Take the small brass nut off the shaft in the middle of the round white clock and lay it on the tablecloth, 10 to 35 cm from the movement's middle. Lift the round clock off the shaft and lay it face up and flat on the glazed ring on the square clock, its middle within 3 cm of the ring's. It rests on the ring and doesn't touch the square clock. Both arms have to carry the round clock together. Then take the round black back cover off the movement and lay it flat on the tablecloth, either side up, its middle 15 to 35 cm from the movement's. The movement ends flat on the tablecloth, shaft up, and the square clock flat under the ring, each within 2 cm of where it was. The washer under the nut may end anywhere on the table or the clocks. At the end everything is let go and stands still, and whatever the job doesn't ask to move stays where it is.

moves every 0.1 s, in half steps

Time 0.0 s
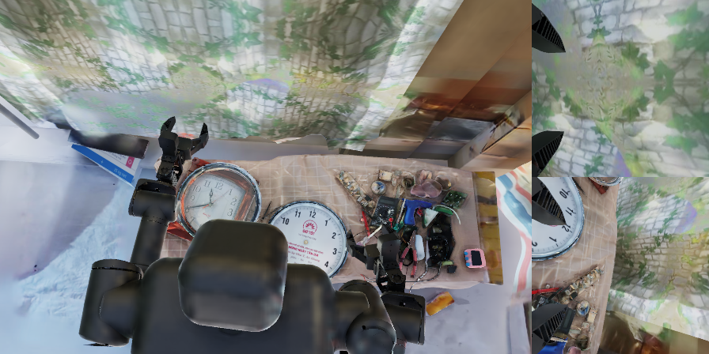C572 R579802315484556581598500519094e560739189 L446800402521524595598500479095e422767260

R487514498490504500494
R475530497482510502494
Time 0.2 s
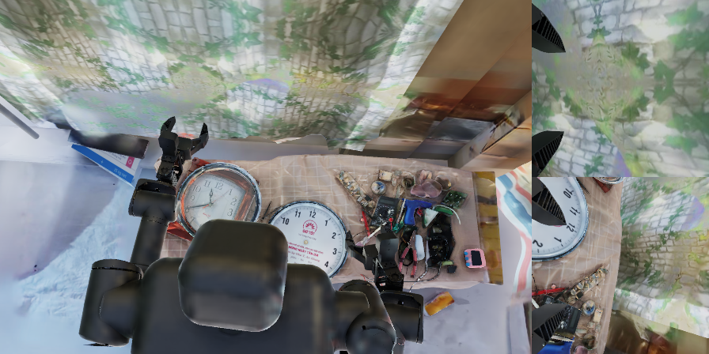C572 R578805314486560578599501516092e560740189 L446800402521524595598500479095e422767260

R459536500476512503486e525508513
R453542497470514504488e533516522
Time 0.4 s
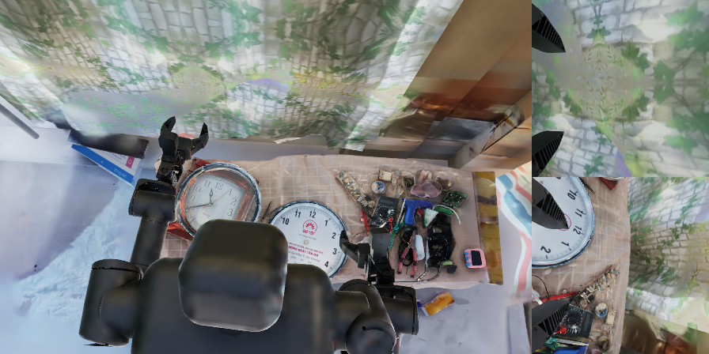C572 R574809313490568572599503510085e562741191 L446800402521524595598500479095e422767260

R447542499470512502483
R445542503472512504488
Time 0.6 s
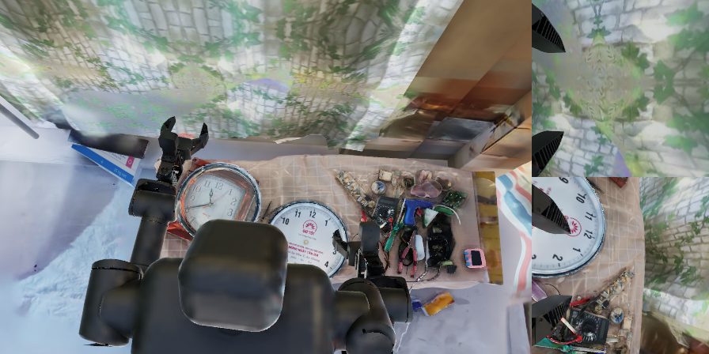C572 R570815312493576564600505505076e563745195 L446800402521524595598500479095e422767260

R447542503472514504484e492554559
R449542502470514504489e485558568
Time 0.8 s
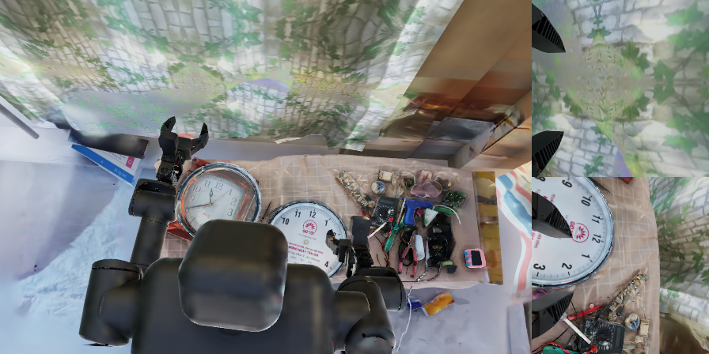C572 R565820311496583555600506498067e560750201 L446800402521524595598500479095e422767260

R450542504470514504484
R450544506470516504489
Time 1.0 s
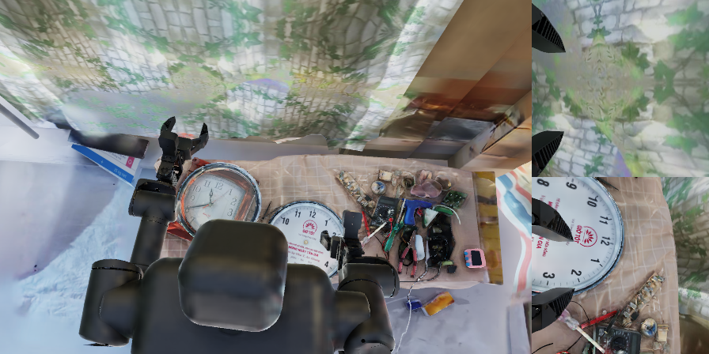C572 R560824310498589545599506492059e556756208 L446800402521524595598500479095e422767260

R448544505470514504484
R452544504470514504489e472538581
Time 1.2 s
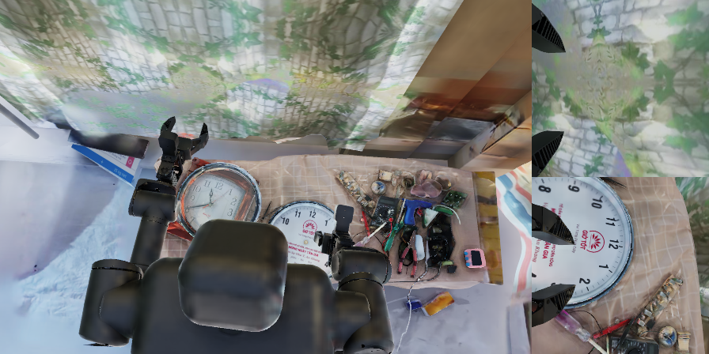C572 R555829310499594535599506486050e551761217 L446800402521524595598500479095e422767260

R451546502470516504484
R465548497469516500488
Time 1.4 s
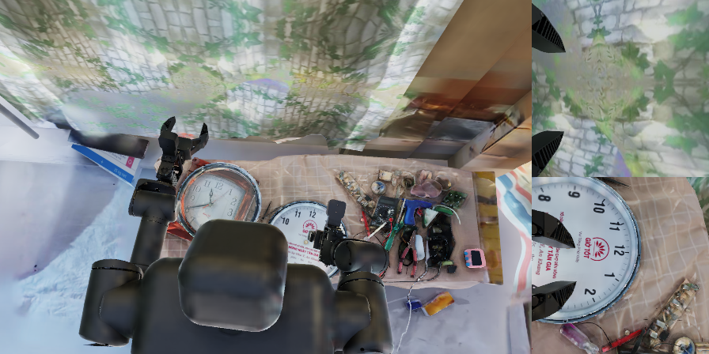C572 R550833310500596526598505481042e550764223 L446800402521524595598500479095e422767260

R475536497478512502492e512514551
R477532499480510502489e511510543
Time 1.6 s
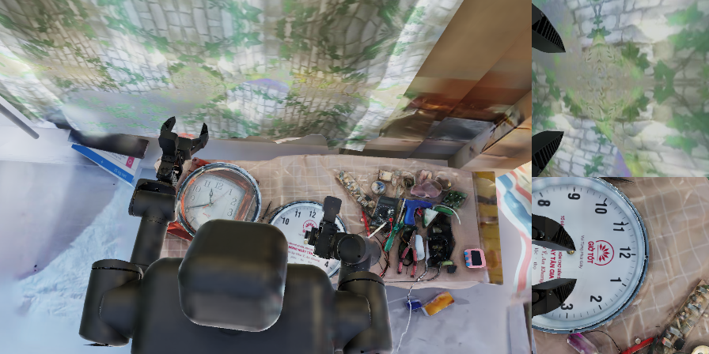C572 R548836310500598519597504476036e551765228 L446800402521524595598500479095e422767260

R479532496480508500491
R475528499484506501493
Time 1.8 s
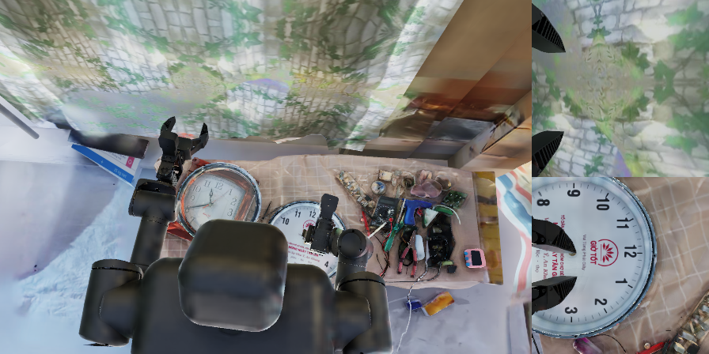C572 R546839309501599512596502473030e551766232 L446800402521524595598500479095e422767260

R478520500488506502500
R485512499492504502500
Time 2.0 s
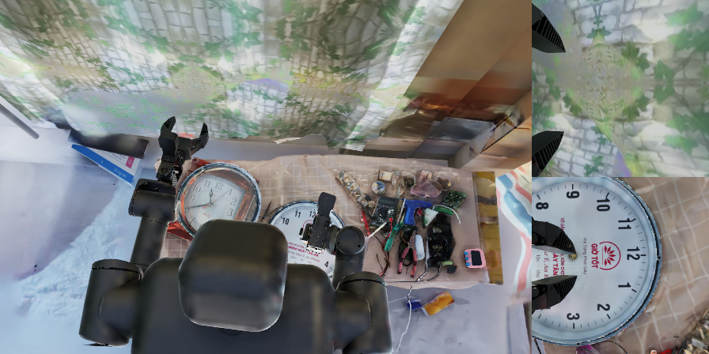C572 R544841309501600508596502471028e551766234 L446800402521524595598500479095e422767260

R488510500492504502494
R488510500492504502494e525500511
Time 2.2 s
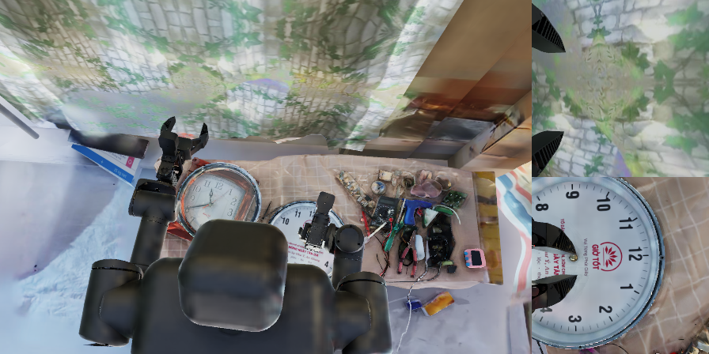C572 R543842309500600506595502469026e552767235 L446800402521524595598500479095e422767260

R486510501494502501500e529500510
R493512497494500499500
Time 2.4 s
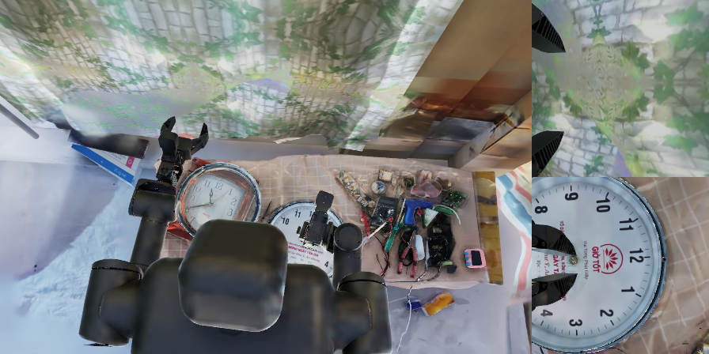C572 R542843309500600503595501469023e554767236 L446800402521524595598500479095e422767260

R489510498494502501500
R490510500494504501500
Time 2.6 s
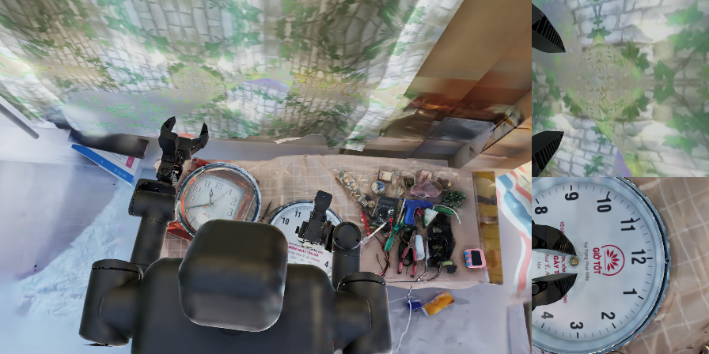C572 R541844308500600501595500468023e554767237 L446800402521524595598500479095e422767260

R490506502e532498508
R496502503e538496505
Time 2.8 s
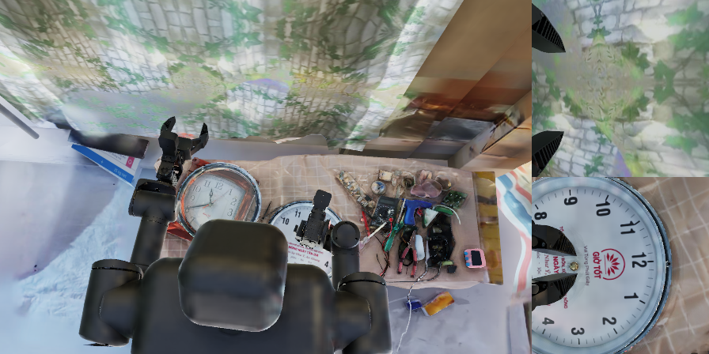C572 R540844309499600500594501466023e556767238 L446800402521524595598500479095e422767260

R504502497
hold
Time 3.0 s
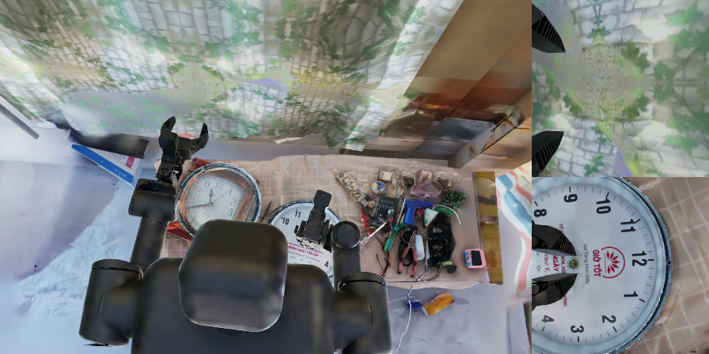C572 R541844309500600500594500467023e558766238 L446800402521524595598500479095e422767260

hold
hold
R500506498
